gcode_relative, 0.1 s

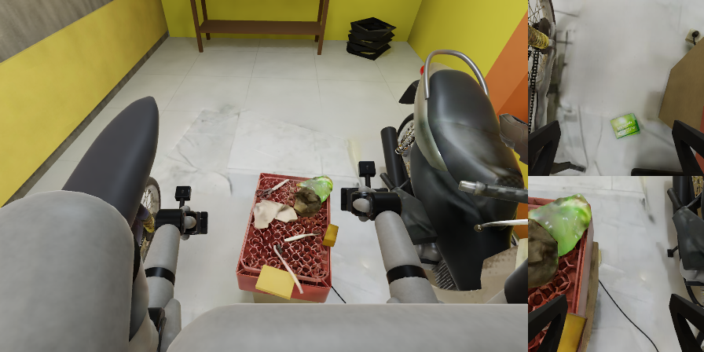R 581 -238 813, 68 -15 -72, -10 -99 10, 83. L 540 304 732, 55 8 -83, 7 -100 -5, 89. Base. Camera 65 58 1445, 69 0 -72, 0 -100 0

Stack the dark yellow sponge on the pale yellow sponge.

T1 G91 G1 X-2.7 Y4.1 Z-2.8 A0.6 B0.5 C-1.4 S82.3
T2 G91 G1 X-6.9 Y3.0 Z-13.0 A-1.0 B1.7 C0.9 S89.0
